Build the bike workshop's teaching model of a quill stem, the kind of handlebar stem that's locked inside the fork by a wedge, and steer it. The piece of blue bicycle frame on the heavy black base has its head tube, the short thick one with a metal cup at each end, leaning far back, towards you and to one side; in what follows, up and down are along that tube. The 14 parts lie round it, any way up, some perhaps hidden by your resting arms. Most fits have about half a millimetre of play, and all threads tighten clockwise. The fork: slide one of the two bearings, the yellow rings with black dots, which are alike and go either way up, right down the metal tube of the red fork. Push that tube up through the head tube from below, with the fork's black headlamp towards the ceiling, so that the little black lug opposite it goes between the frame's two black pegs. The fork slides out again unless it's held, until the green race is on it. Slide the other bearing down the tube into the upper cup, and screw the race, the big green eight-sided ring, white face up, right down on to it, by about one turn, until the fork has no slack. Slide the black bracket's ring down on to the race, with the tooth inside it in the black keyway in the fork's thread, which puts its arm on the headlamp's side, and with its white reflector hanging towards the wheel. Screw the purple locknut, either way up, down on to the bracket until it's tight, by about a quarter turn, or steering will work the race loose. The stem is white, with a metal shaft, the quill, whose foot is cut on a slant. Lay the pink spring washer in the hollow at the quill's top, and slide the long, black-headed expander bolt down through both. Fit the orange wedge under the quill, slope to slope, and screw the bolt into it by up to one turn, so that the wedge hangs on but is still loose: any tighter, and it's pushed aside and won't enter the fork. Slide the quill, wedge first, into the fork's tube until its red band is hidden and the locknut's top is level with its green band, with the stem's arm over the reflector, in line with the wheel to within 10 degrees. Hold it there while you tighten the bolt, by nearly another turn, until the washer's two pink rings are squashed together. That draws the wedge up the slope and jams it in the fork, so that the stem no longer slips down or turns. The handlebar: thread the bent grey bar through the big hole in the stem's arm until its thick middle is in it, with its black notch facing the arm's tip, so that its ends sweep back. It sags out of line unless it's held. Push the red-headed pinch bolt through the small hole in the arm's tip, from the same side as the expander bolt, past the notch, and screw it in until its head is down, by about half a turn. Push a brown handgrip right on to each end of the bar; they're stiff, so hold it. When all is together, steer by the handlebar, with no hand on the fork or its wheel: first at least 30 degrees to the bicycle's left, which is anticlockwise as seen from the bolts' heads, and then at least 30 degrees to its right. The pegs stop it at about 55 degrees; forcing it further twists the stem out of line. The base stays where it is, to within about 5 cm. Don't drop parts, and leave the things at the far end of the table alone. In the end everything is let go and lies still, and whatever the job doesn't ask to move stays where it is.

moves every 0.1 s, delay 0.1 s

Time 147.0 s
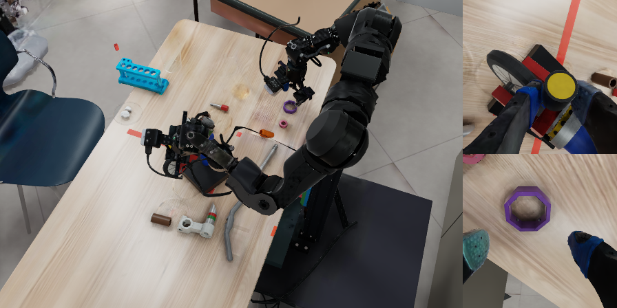C556 R548800503501600501449499586063e593719504 L460768435467584544512458590023e521738383

R501511499 L499501500
R500509500
R500508500 L499501499
R500508499
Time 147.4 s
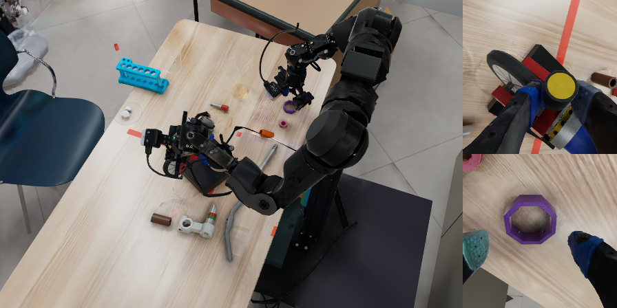C556 R548805503501600501450500587063e592722502 L460768435467584544512458590023e521738383

R500508499
R500506499
R500506500
R499507500
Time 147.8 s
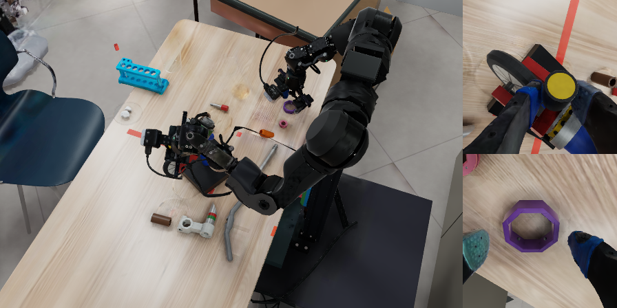C556 R548807503501600501450500587063e591723502 L460768435467583544513457590023e521738383

R500505499 L500500500
R500502499
R500501500500501500460
R500501500500500501460
